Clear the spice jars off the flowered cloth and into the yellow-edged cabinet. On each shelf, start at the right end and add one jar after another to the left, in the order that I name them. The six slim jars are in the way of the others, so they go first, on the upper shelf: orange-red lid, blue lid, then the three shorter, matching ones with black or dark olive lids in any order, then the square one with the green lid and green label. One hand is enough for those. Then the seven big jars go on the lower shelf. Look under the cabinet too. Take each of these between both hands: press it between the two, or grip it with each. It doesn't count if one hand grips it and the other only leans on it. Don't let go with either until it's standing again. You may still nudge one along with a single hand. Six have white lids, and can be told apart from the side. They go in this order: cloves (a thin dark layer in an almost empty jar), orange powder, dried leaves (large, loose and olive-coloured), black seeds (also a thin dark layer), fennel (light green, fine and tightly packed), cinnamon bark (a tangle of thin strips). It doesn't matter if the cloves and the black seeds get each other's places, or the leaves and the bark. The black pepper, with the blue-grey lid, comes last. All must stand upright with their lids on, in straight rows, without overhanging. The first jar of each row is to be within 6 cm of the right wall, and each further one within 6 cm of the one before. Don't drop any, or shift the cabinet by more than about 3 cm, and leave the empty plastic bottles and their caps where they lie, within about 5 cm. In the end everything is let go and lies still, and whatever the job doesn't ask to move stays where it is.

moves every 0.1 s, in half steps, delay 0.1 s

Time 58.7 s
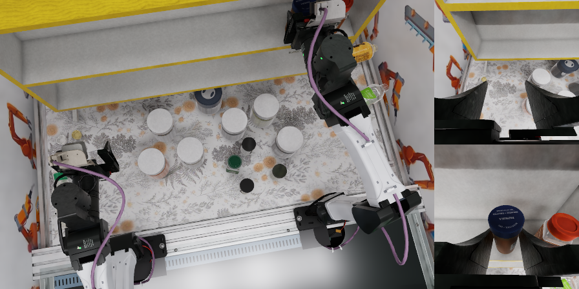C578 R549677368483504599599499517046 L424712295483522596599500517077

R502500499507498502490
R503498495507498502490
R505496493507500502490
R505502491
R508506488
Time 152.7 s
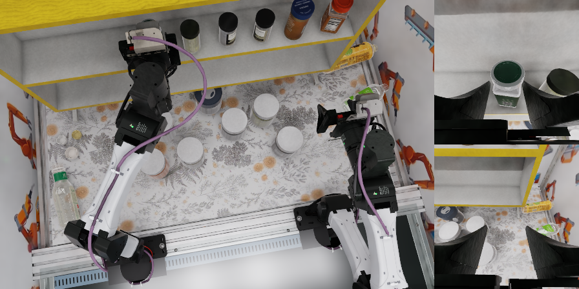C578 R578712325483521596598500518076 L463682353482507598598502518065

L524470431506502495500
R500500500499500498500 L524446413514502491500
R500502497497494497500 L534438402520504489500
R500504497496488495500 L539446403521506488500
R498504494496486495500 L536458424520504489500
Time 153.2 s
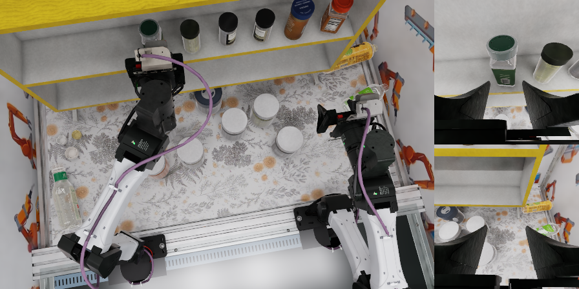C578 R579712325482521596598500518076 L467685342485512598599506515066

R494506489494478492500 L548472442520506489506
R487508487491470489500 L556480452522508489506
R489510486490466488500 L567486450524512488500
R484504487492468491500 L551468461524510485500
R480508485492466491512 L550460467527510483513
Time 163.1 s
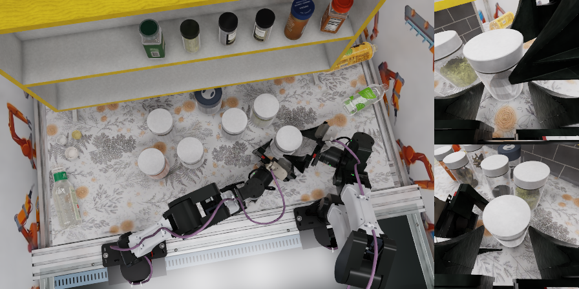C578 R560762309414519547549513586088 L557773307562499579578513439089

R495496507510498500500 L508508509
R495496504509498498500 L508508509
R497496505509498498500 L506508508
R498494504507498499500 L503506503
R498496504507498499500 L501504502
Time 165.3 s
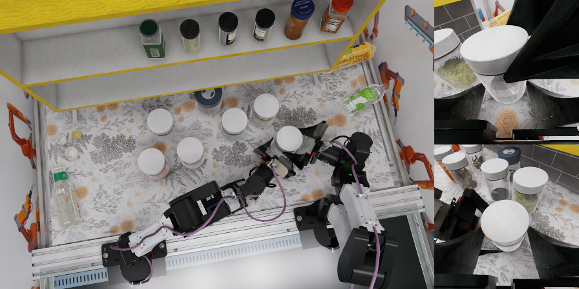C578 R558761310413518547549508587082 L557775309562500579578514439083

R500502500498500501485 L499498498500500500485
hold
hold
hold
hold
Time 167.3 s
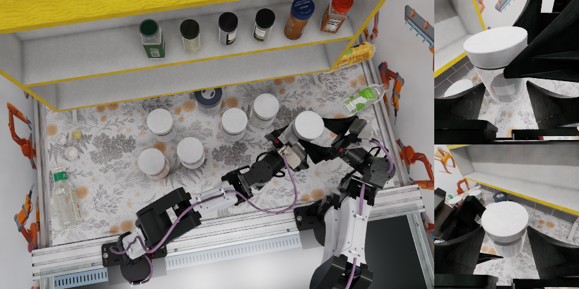C578 R566729312422493562561515578082 L563743311572499569568515429083

R499400524535502518490 L504400536506508492490
R492400535537502516490 L500402547506510492490
R486398540540502514490 L495398553507510489490
R479400553534502503490 L488400567507508486490
R474408560530500496490 L485408570507508486490
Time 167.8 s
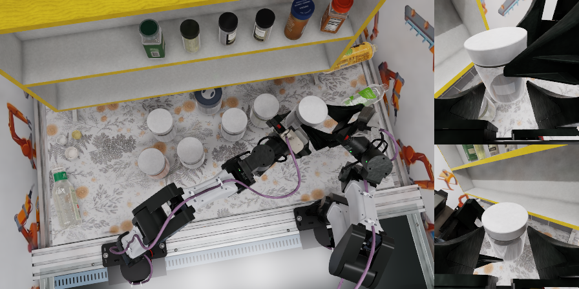C578 R566722321426480564561519577082 L563736319573500568567516428083

R473424556524500491490 L485424567505508488490
R475452549517500489490 L484450557502510490490
R479468538514500486490 L488466546501510492490
R481476531514500486490 L493474539502510490490
R485474525514500486490 L497472534502508490490
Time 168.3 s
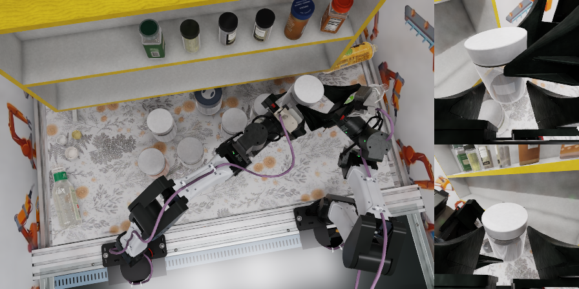C578 R562716332427479565562518576082 L559730331574499567566516427083

R485470520518500488490 L497466531505508491490
R487464516518498488490 L497462528505506491490
R486464514521498488490 L498462525508504491490
R486462514521498488490 L498462525508504491490
R486462514521498488490 L496460527508504491490
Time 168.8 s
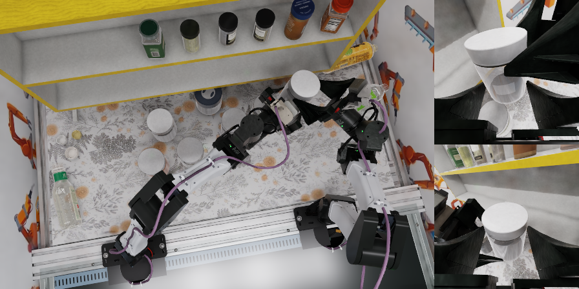C578 R561719336427483566563519575082 L557732334576501565565514425083

R489460512521498488490 L498458523508504491490
R492458506522498489490 L501456517508504491490
R491458502522496489490 L503456513508502491490
R493458501524496491490 L505456512508502491490
R493458501524496491490 L505456512510502490490
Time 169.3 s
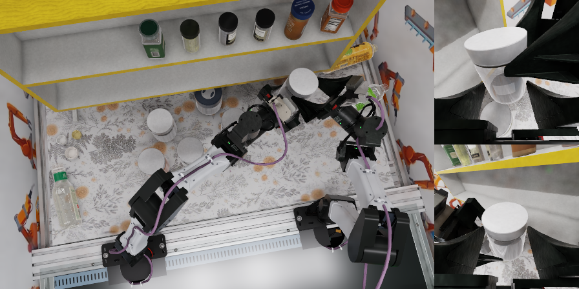C578 R560719338427485567564519574082 L557733336576501565564514425083

R493456501524496491490 L505456512510502490490
R493460498522496492490 L502456509510502490490
R493468495518496493490 L503466503505502491490
R494480492513498494490 L503478500504504492490
R496486493512498495490 L503482497502504493490
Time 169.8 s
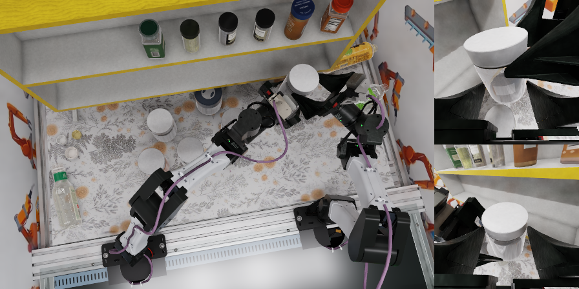C578 R560716339426483565564513576082 L557730338576498565565516425083

R498488491509498498490 L505486496501504494490
R498488491507498499490 L505486496501504494490
R499492493 L505488496
R499494493 L503492495
R499498493 L503494495
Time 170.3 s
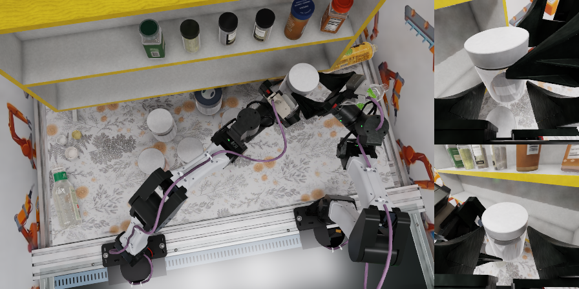C578 R559714339426481565564509576082 L557728338576496565565515425082

R498500494 L503498495
R498502494 L502500496
R499504496 L502502496
R499504496 L502502496
R497504497 L502502496
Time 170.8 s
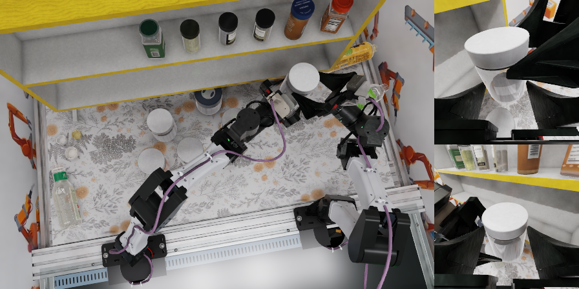C578 R560713339426480564564508576082 L557727338576494564564514425082

R497506497 L500502497
R497506497 L500504497
R497506497 L500502497
R497506497 L500502497
R497506497 L500504497
R497504497 L500504497
R495508519 L498506520
R490510542 L493508542
R487516563 L490514563
R483524576 L485522577
R481528581 L485526580
R481528575 L486528574
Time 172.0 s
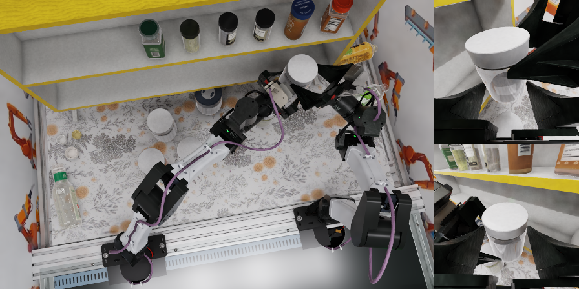C578 R559715347426480565564509576082 L556729346577496563563514424082

R483522555 L489522556
R484518550 L488518549
R486514545 L488514546
R484514550 L488514549
R484518544 L490516544
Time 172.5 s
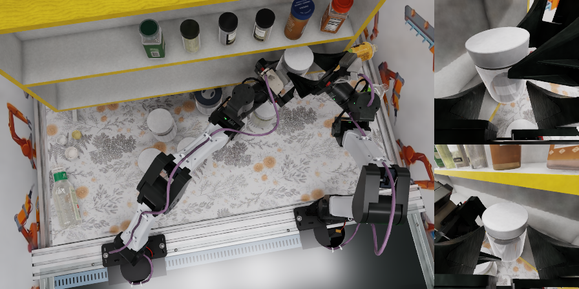C578 R558717356426480564564509576082 L554731355578495563563513423082

R487518534 L489518534
R488524526 L490522526
R487528521496498495490 L492526522500494503490
R487532521495498494490 L494530521498494504490
R487534521495498494490 L494534521498494504490
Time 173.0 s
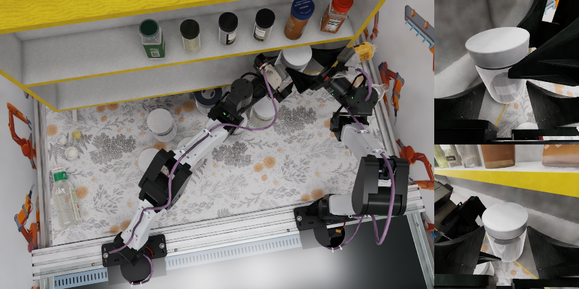C578 R557719359426480565564508576082 L554732358578495562562513423082

R487536521492498494490 L494536521498494507490
R487534519493498495490 L492534519499494506490
R488530517493498495490 L492530519499494506490
R488528517493498495490 L493528516499494506490
R487528516493498495490 L493526516499494506490
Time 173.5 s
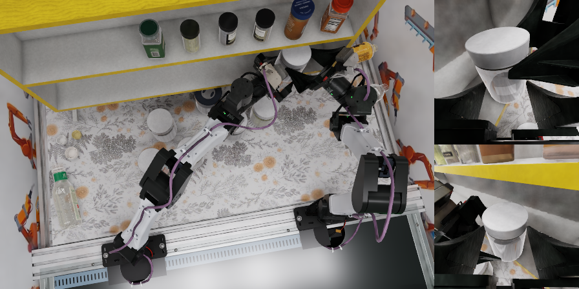C578 R557720360426481565565508576082 L554734359578496562562513423082

R488528517493498495490 L493526516499494506490
R488528517493498495490 L493528516499494506490
R489526515493498495490 L493524514499496506490
R494522508493500498490 L496522508499496506490
R497522505492500499490 L500520503
R498522504490500500490 L501520502
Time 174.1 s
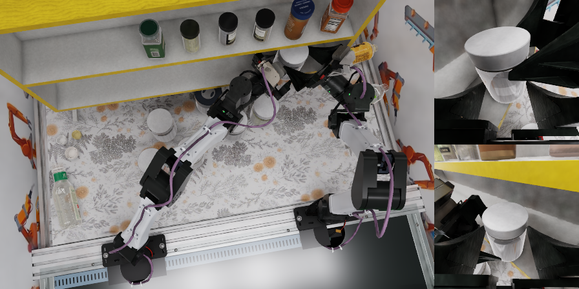C578 R556721361425481564564505577082 L553734361577496563563513424082

R500520503490500500490 L500520503
R500520503490500500490 L498520504
R501520502490500500490 L495520504
R501520502490500500490 L495518504
R501520502490500500490 L495518504
R501518502491500502490 L497518503
R500516500493500501490 L497518503
R500516500493500501490 L497518503
R500516500493500501490 L495518504
R501516502493500501490 L495518504
R501516502493500501490 L498516501
R500516500493500501490 L498516501
R500516500493500501490 L498516501
R501516502491500502490 L497516503
R500508500494500505490 L498500501501500502490
R501500502497500505490 L498484501503500497490
R501498502497500505514 L500484500503500497507
R503498500495500507511 L500486500
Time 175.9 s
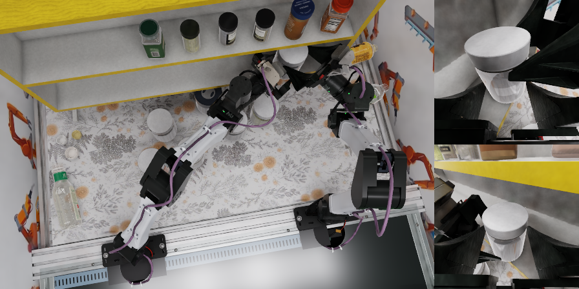C578 R555721362425481563563504577082 L553734361577496564564514424082

R522498482494502505508 L502486499
R546490468498506507500 L500486500
R564486445499508506500 L498486501496498493500
R573478428502508506500 L497486503494496492500
R570462422507508505500 L498488501494496492500
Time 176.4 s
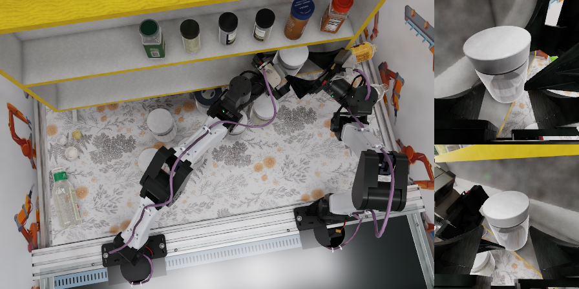C578 R559725356422485561560511579091 L553734361578496563562519424082

R565452421511510504500 L506486508492490491500
R563444420515512503500 L516488513492484491500
R567438427519516505500 L521486516494482492500
R555440457519518505500 L538490521496482493500
R539446481519520505500 L546492524496482493500
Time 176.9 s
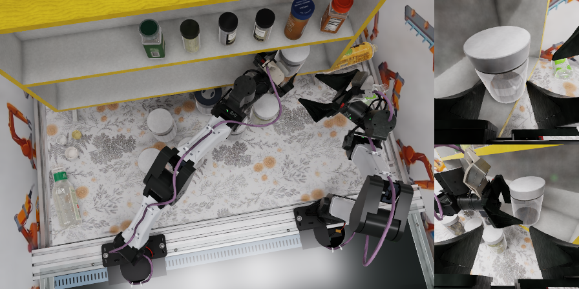C578 R567724340419488558556514582091 L555734364574495568567517428082

R527450498519520505500 L542494520498486494500
R528452506521522506500 L539496512496492495500
R530452509521524506500 L535498508496496498500
R530452511521526506500 L536498506
R527456511519524505500 L533500502
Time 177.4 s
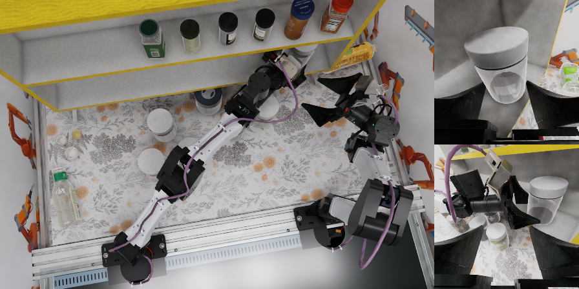C578 R567723337418488556554513583091 L561734370567493574574516434082

R525460515516522507500 L526500494
R521474519511520507500 L525502493494502499500
R516486520504516507500 L526502491
R513494515501512507500 L531504493
R510496512501508504500 L531506493496504498500
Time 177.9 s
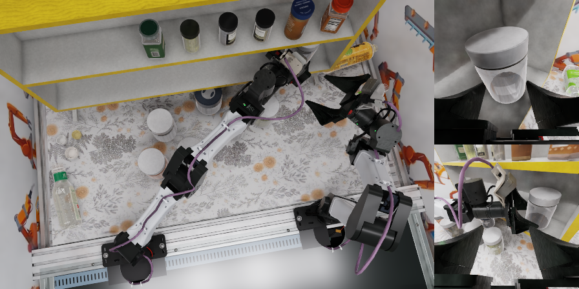C578 R570718337422482560560507580091 L563734373566493575575516436082

R506500508500506503500 L529506492496504498500
R504502505 L525506487494504499500
R500504503 L521506485494504499500
R498504501 L519506482494506499500
R497504500 L519506482494506499500
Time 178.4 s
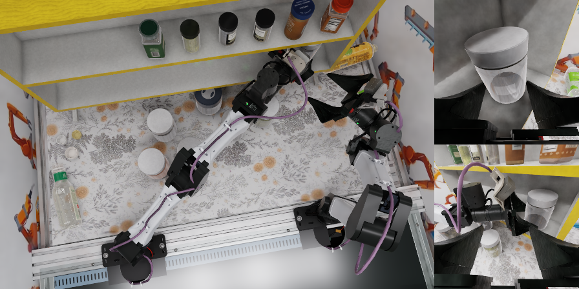C578 R571717338425480563563508577091 L565734374565493576576516437082

R497504500 L519508482494506499500
R497504500 L519506482494506499500
R499504498 L519506482494506499500
L517506483494506499500
L517506486494506499500
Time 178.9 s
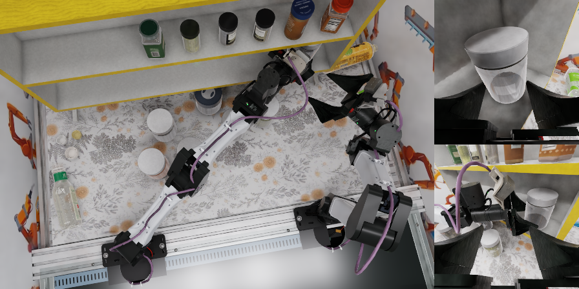C578 R571718339425481563563509577091 L565734374564493576576516437082

L515506487494506499500
L515506487497506500500
L514506489499506498500
L511506491500506500500
L509506492
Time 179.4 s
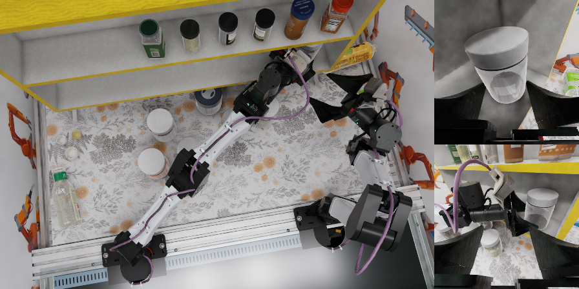C578 R571718339425481564563509577091 L566734373564494576576514437082

L508504494
L508504494
L506504495
L503504497
L500504500
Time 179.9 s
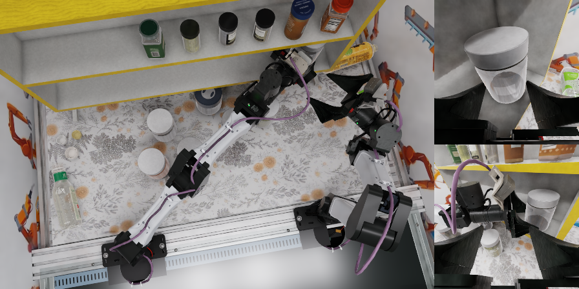C578 R571718339425481564563509577091 L567735372566494575575514435082

L497504503
L495504504
L495504504
L495504504
L495504504
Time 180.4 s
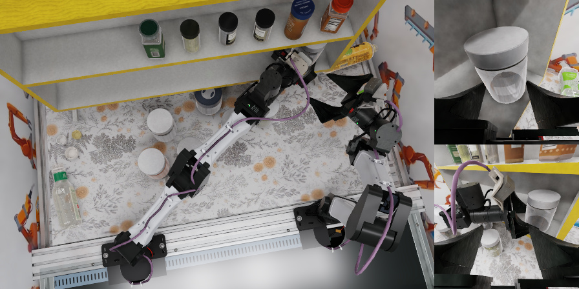C578 R571718338425481563563509577091 L568735372567494574574514435082

L497504497
L499504493
L500504490
L498500491
L498502491494498505500
L499502493494498505500
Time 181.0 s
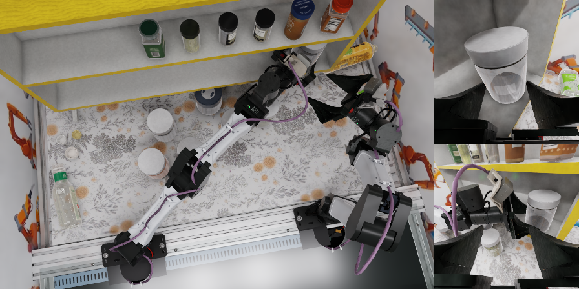C578 R571718338425481563563509577091 L568735371567490574575514435082

L499502493494498505500
L499502493492498506500
L499502493492498506500
L499502493492498506500
L499502493492498506500
L497496500492498506514
L494490505492498506512
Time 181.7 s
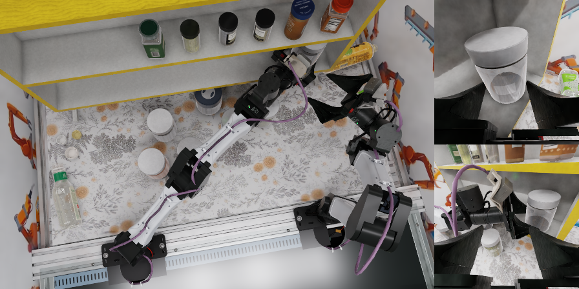C578 R571718338425481563563509577091 L568736371567491574574514435084

L483476496497498503508
L467466491
R498500501 L450464477503494497500
R497498500 L438456468504494499500
R491498492501498502500 L422444465507490496500
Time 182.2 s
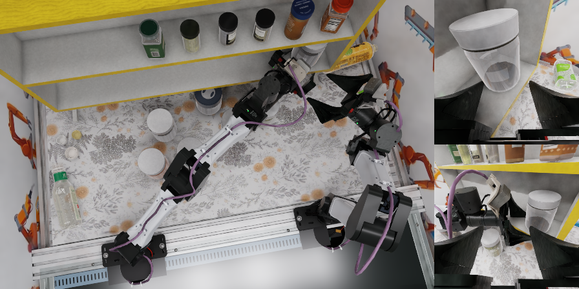C578 R571718338425481563563509577091 L567740365570500572571514431094

R484496487 L408426472507486489500
R485498489 L416426489505484488500
R472492479501496504500 L409424500504482486500
R464494475501494507500 L397422504504478483500
R463496474499494508500 L393422505503478485500
